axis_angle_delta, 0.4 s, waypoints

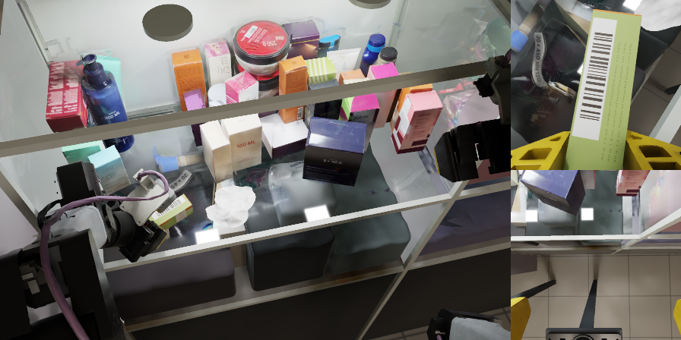R 194 -274 313, 48 -1 -88, -2 -100 0, 94. L 337 194 37, 39 -43 -82, -81 -58 -8, 31. Camera -101 97 820, 55 -12 -83, -22 -98 0

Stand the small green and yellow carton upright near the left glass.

left position: -1.1 -0.5 -1.8; rotation: -0.40 0.44 -0.80 4.3; gripper: 2.8
